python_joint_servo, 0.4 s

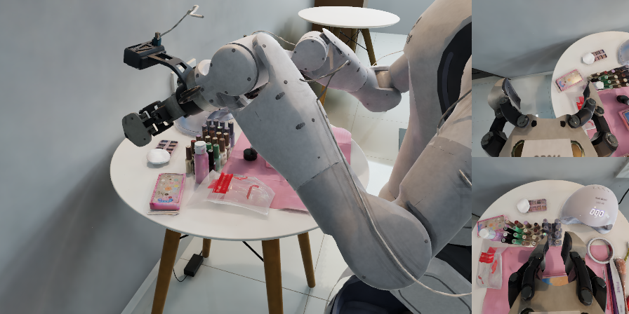R joints -56 -65 48 -113 -77 42 80, 533 -107 151, 81 5 -58, 7 -100 1, 24. L joints 62 -61 -77 -111 59 14 -75, 563 255 233, 81 -9 -57, -13 -99 -3, 126. Camera 183 820 554, 30 -81 -51, -94 -35 1
right.servo_j([-0.971, -1.135, 0.835, -1.966, -1.343, 0.731, 1.389])
right.gripper.move(0.024)
left.servo_j([1.089, -1.069, -1.352, -1.942, 1.035, 0.241, -1.316])
left.gripper.move(0.126)

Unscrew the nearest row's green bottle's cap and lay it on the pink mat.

right.servo_j([-0.994, -1.288, 0.766, -1.896, -1.506, 0.763, 1.432])
right.gripper.move(0.023)
